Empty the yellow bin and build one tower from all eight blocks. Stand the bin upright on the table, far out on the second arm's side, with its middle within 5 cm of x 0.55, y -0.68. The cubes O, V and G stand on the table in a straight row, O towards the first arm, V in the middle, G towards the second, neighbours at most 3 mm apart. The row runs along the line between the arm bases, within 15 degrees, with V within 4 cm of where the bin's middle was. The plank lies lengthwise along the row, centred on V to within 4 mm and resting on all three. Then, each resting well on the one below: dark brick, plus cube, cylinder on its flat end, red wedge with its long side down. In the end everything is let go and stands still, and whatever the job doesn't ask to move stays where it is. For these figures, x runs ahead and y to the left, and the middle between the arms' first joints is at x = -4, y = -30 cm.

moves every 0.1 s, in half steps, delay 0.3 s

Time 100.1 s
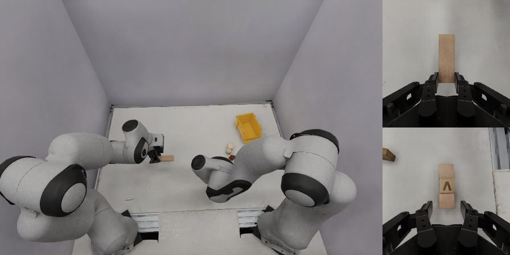C557 R540784344538593500503499400050e580632308 L458764375523597502503502400028e410627294

R551452583487504509500 L514502495
R553460582487504511500 L527504491
R552464580485502511500 L540508488
R535470555490502508500 L536508489
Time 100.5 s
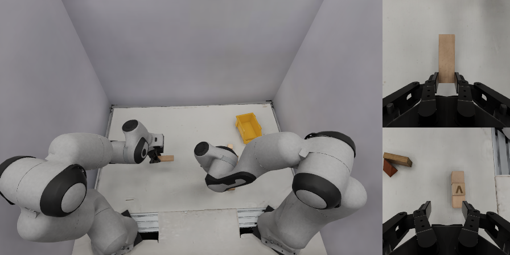C557 R541775353534594496502495400054e587630306 L458764375523597502503502400028e411627294

R531476547490504514507 L554512485
R528480542491506520507 L569516481
R532482545489508526505 L584518479
R537484555490512530500 L595522475
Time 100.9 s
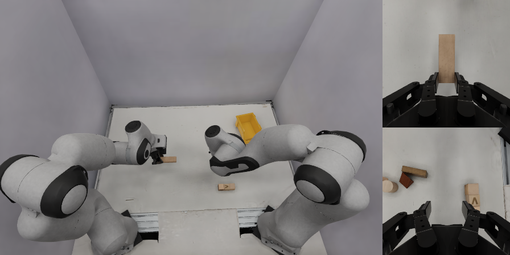C557 R549771364529595490501489401056e590630308 L462764374523597502501501400028e412627295

R538488560491512533500 L599524478
R538492560491512533500 L600524481
R526494542495508526500 L573520490501494502490
R525498540496508524507 L572520492501494502490
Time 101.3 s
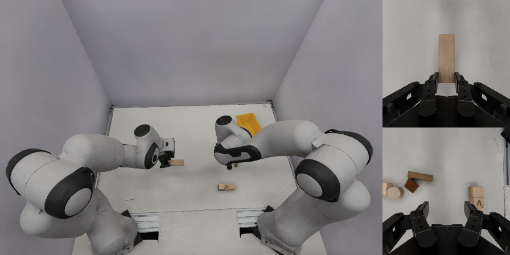C557 R554770371518597482497482402062e593630309 L473766369524597501501501400028e416627297

R525504540495508526507 L575520491501494502490
R530508545494510530500 L588520486
R527508540496508522500 L573516490
R528512534501508521500 L578518487
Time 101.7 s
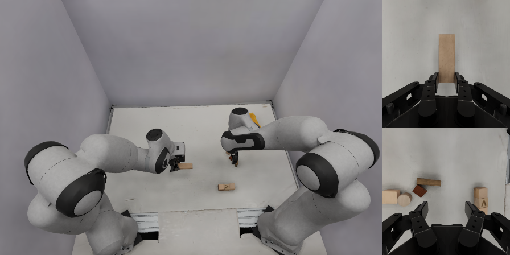C557 R559769377504597477495477403067e595630310 L484768366523597501502501400028e423628299

R524514527505508522500 L580520488
R523516523507508527500 L591522484
R521514516507506520500 L573518488
R525516509511508521500 L578520487
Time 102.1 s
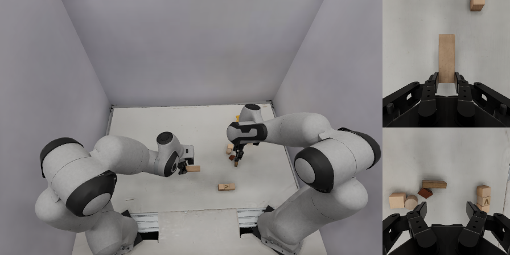C557 R563770381490596474493473404069e596630312 L495770362523597501502501400028e430629301

R522516504515508522500 L582522486
R522516502518508525500 L593522485
R519512497514506518500 L575520489
R522510493515508521504 L580522488
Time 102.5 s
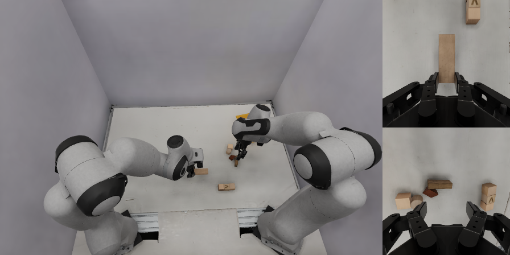C557 R565771384478595477493475403069e597630314 L505771359523597501502501400028e436630302

R522510493518508525500 L582522486
R522510493520510528500 L586522485
R532516490522512533500 L586520485
R537518487526512536500 L580520488
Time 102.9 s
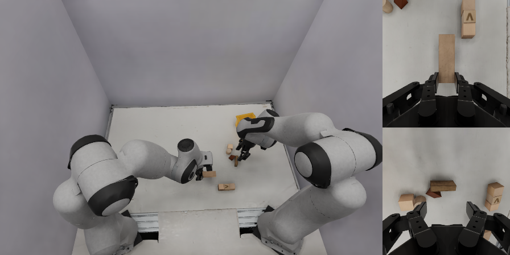C557 R567774384466593484491480402071e598630314 L516773356523597501502501400028e443632303

R539522485527514538500 L555518496
R541528484527514540500 L534514505
R531532483523512539500 L516510508
R522534487520510534500 L508506510
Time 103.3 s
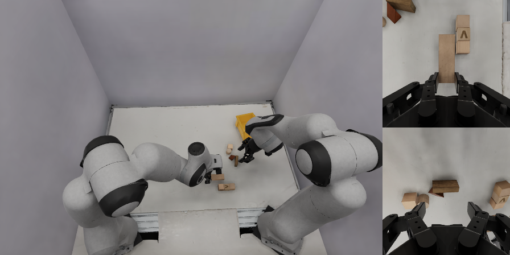C557 R570776384449586496488489401073e599631315 L527775352523597500503500400028e449635304

R514530493516506525500 L506504508
R503528495509502515500 L506502508
R497526497504500507500 L504504507
R492522500 L505504505
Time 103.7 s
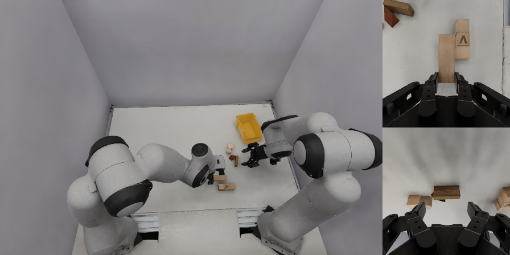C557 R574780382434575510482498402073e599632319 L529776352523597501503500400028e452636304

R491520504 L501502502
R489522503
R487522503
R487518501
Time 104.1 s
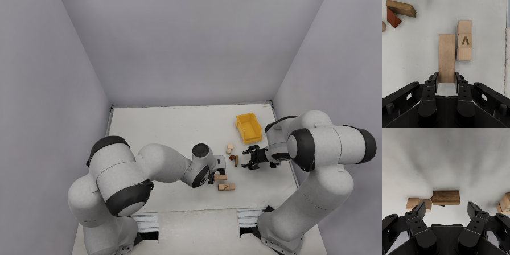C557 R575783381431572513481500402073e597634324 L530776353523597502504501400028e453636304

R490514499
R492508500
R494506500
R494504500
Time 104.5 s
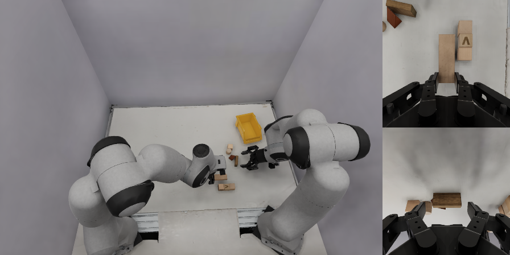C557 R574785382431571514481500402073e595635326 L530777353522597503504502400028e453636304

R494504498
R494504498
R496504499
hold
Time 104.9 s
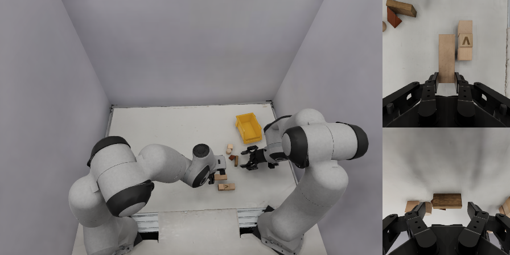C557 R574786382431571513481500402073e595635327 L530777353522597503504502400028e453636304

hold
R504498501
R504498501
hold
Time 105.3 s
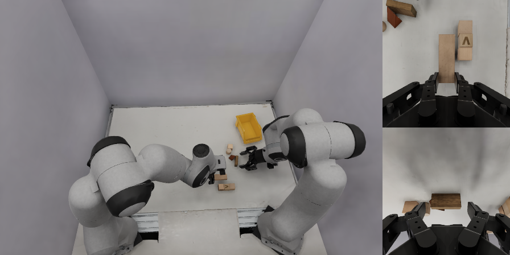C557 R573787381431571513482500402073e594636328 L530777353522597503504502400028e453636304

hold
hold
hold
R492506500 L514502485
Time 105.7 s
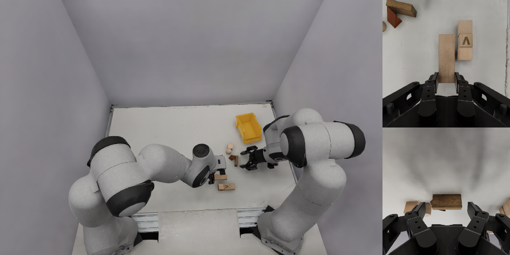C557 R573786382431571513482500402073e593636328 L530777353522597503504502400028e453636304

R485512500 L530504471
R481518501 L546506458
R481522501 L553508456
R481522501 L551512462
R485520502 L540516475
R485520502 L531520483
R484520504 L525522490
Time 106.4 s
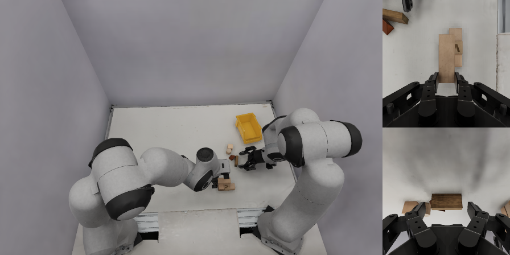C557 R571788382431571514481501402073e592637329 L535776347523597502503501400028e454636302

R484520504 L525522492
R487516503 L522520495
R490514499 L517522498
R494510500 L512526501
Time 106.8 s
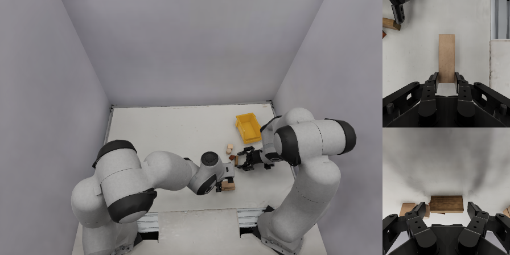C557 R569790382431571514481501402073e590638331 L539777343523597502503501400028e456637301

R496506499 L510526503
R496504501 L510528503
R496504499 L510528503
R496504499 L512524503
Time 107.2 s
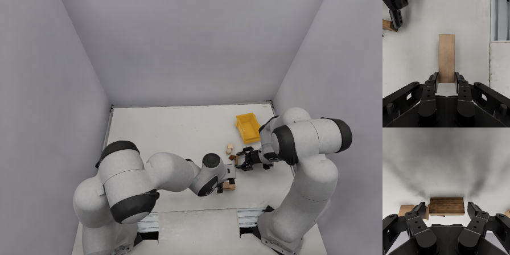C557 R569791383431571513481500402073e589639332 L540778342522597502503502400028e458638301

R498504499 L509520504
L509516504
R503502503 L509512504
R505500503 L509512504
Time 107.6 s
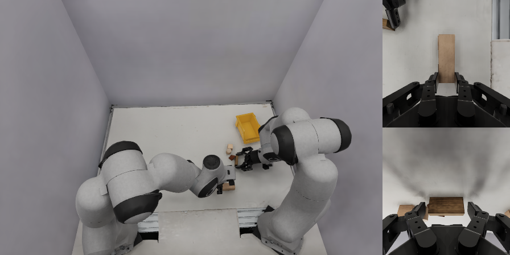C557 R568791382431571513482500402073e588639333 L540780342522598503502502400028e459639301

R504500501 L509512504
L507512504
L505510505
L503506505
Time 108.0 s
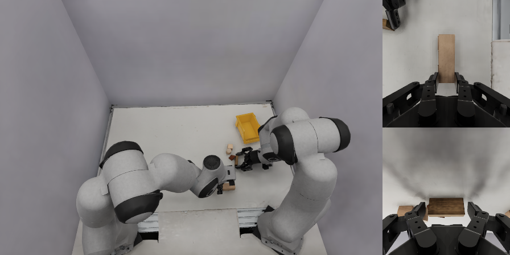C557 R568792383431571513482500402073e588639333 L541781342522597503503502400028e460640301

hold
hold
hold
L496502499
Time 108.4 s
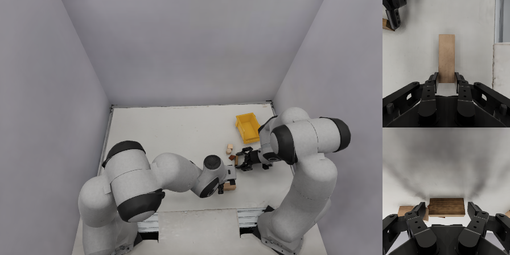C557 R568792383431571513482500402073e588639333 L542782343523597503505502400028e461640302

L496502499
hold
hold
hold
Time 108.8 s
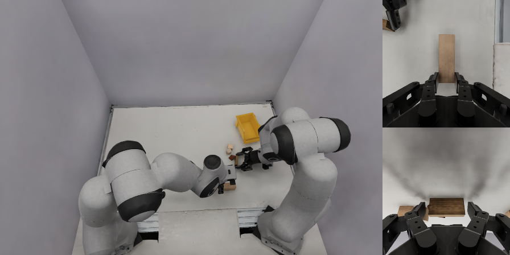C557 R568792383431571513482500402073e588639333 L542782343523597502504502400028e461641302

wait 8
R500498500499500502460 L496502499499500502522
R500498500499500502460 L496502499499500502522
R500498500499500502460 L496502499499500502522
R500498500499500502460 L500496500500500500513
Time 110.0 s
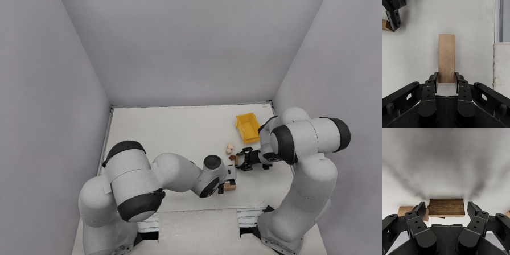C557 R568792383431571513482500402071e588639333 L542782343523597502504502400028e461641302

R500498500500500500460 L506488502
R500498500500500500460 L508484500
R500498500500500500460 L508484500
L508486500
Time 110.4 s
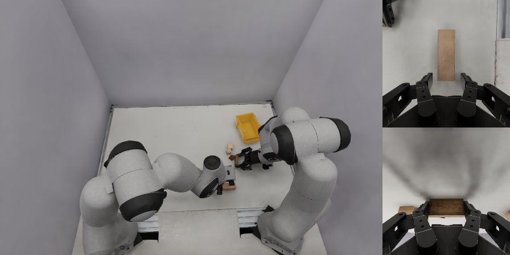C557 R568792383431571513482500402056e588639333 L540784342521598502504501400050e462641303

L506488500
L502494499
hold
hold
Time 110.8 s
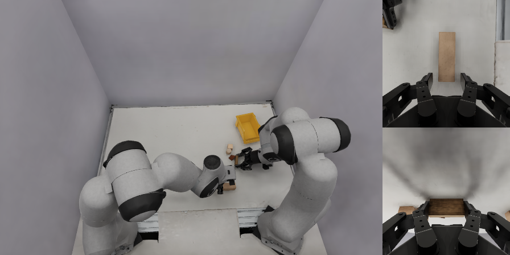C557 R568792383431571513482500402056e588639333 L541783343522598502504502400050e462641302

R500476500 L495484497
R500452500 L488464497
R496420499 L473444501
R492394498 L454430502
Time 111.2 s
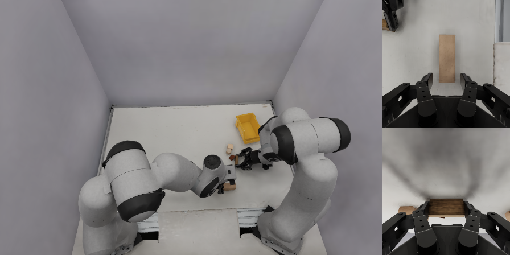C557 R568792383431571513482500402056e589639332 L542782343523597503504502400050e461640302

R489406495493508496490 L427436510
R486428492486514490490 L408446513
R487454488481516487490 L401458514
R488476484477516484490 L397464516
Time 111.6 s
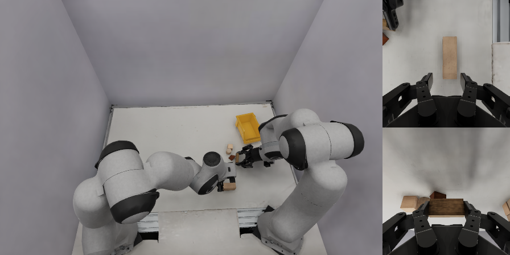C557 R568784384431572513482500402056e593635325 L540775345523597503502503400050e456637301

R489488487474518481490 L397466521
R488492491475518479490 L399466523
R487494493473520476490 L398464525496502501500
R485494494473520476490 L396462525
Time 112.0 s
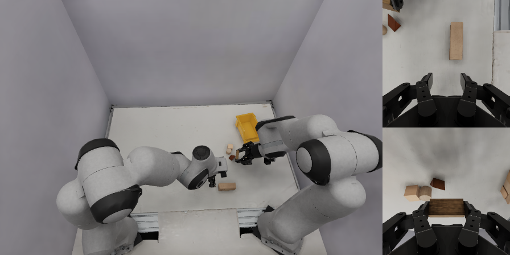C557 R566776383436576512474494404056e599630314 L529769348522597503504502400050e445632300

R485494494475520477490 L401462524
R485494494475520477490 L401462524
R487494495475522477490 L401462524
R487494495477522477490 L403462522
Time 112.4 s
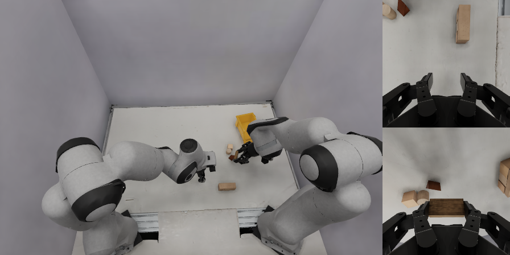C557 R564775382445584507464485408056e600630311 L515765353522598502505501400050e434629300

R486494496475522477490 L401462522
R487494495476524475490 L401462524
R488494497477522477490 L412466520
R486494498476524475490 L425470518
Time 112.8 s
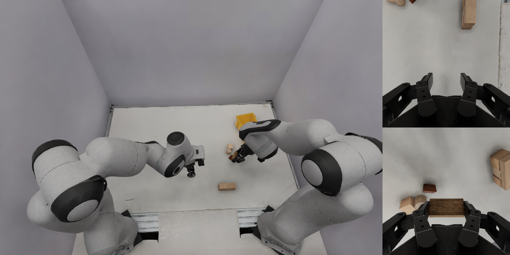C557 R562774381455589501454478414056e600629309 L503760358521598502504501400050e423627298

R486494498472526474490 L435474512
R478490488466530471490 L455482507
R475488479464532470490 L470488503
R475488469463532468490 L482494499
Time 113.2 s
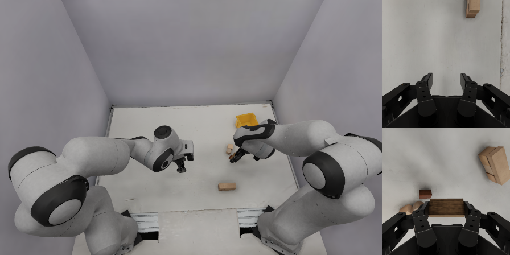C557 R561774379465594494443474422056e600629308 L491756362522598501504500400050e412627295

R479488461461532467490 L486498498
R484490459461532467490 L487500501
R486490457461532467490 L489498501
R486492457462530465490 L491498502
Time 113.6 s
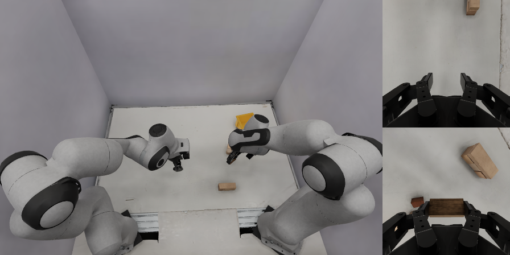C557 R557772375477596483429471436056e599629308 L488754362523597501504500400050e408627293

R486492457462530463490 L496496499
R486496459460530463490
R486498459461530461490
R486502459461528461490
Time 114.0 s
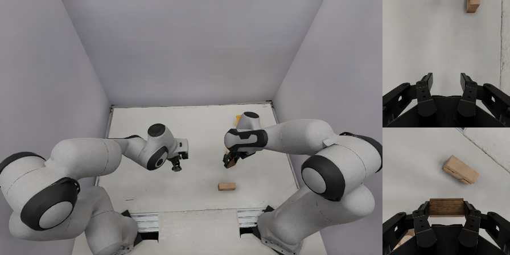C557 R554770367486594468416471453056e598629308 L486754362522598501504500400050e408627292

R488506460461528461490
R488514449461528461490
R489520437461528461490
R489526433462528463490
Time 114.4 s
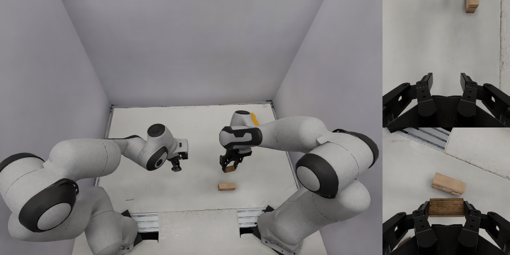C557 R552768359493588453407477472056e594630310 L486754362522597501503501400050e407627292

R488530437465526468490
R488526451472520474490
R490528466478516480490
R489528479483512485490
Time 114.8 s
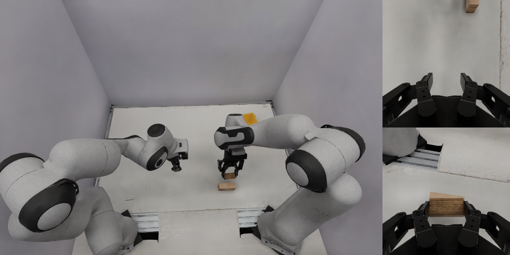C557 R552770349500579439401490487056e589632315 L486754362522597501503501400050e407627292

R489526485487510488490
R489520493490506491490
R488520497492504492490
R487520501494504492490
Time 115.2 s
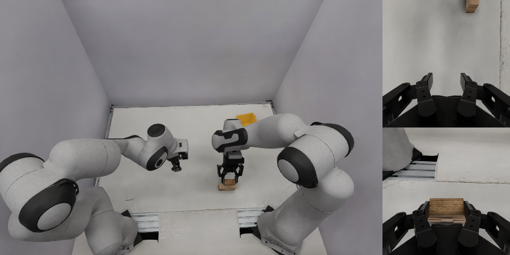C557 R552774343501574432400497495056e585633318 L486754362522597501503501400050e407627292

R487522501495504495490
R487524503495502495490
R489528503497502495490
R488524505
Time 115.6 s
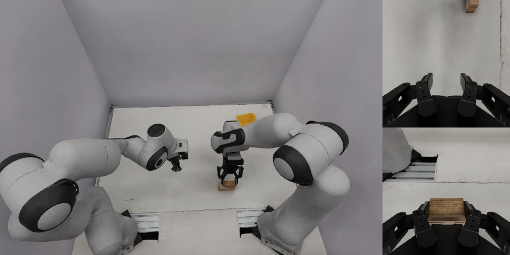C557 R552776342501572431400498496056e583635320 L486754362522597501503501400050e407627292

R488522505
R488518507
R488514507
R488514507
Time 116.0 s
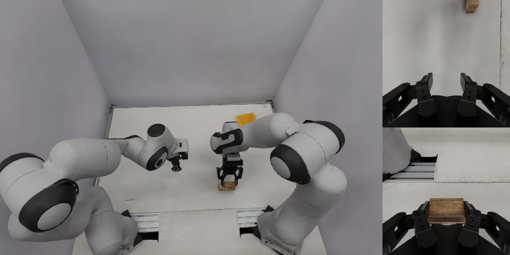C557 R552778341502571430400499496056e582635322 L486754362522597501503501400050e407627292

R488514507
R490512508
R495510505
R497506503
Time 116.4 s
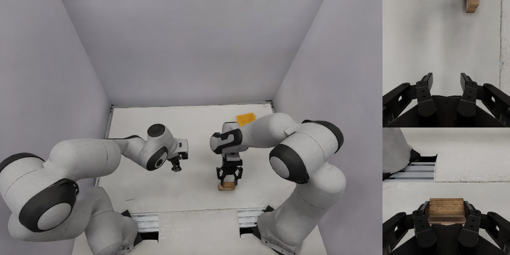C557 R551778341502571430400499497056e581636322 L486754362522598501504500400050e407627292

hold
hold
hold
R501496498
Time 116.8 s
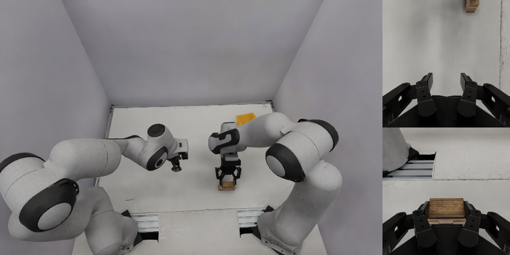C557 R550780342503571429400500497056e579637324 L486754362522598501504500400050e407627292

R501496498
R501496498
R501496498
R501496498
R501496498
R501496498
R501496498
R501496498
R503498497
R503498497
R503500497
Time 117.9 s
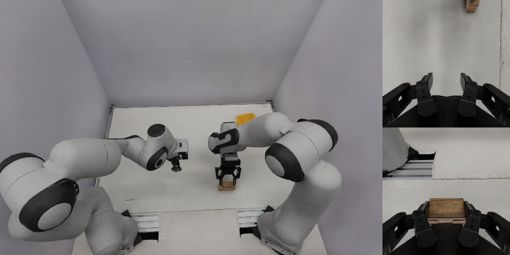C557 R550780342502571430400500497056e579637324 L486754362522598501504500400050e407627292

R503500497
hold
hold
hold
hold
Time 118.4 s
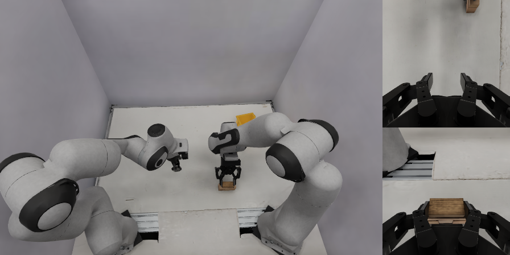C557 R550780342502571430400500497056e579637324 L486754362522598501504500400050e407627292

hold
R501504502
R501508502
R501510502
R501514504
R501514504
R501514504
R501512504
R501512504
R499512504
R499510504
R499506504
R497502503
R497502503
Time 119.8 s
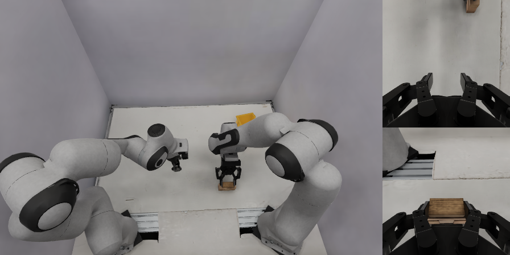C557 R550781342502571430400501497056e579637324 L486754362522598501504500400050e408627292

R497502503
R497502503498500501524
R497502503498500501524
R497502503498500501524
R499500502498500499517
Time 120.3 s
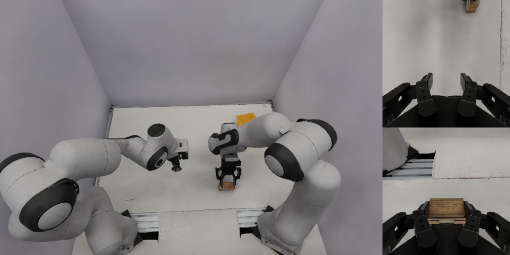C557 R550781342502571430400501497056e579638324 L486754362522598501504500400050e408627292

R502498501500500500508
R501494498
R501494498
R502494499
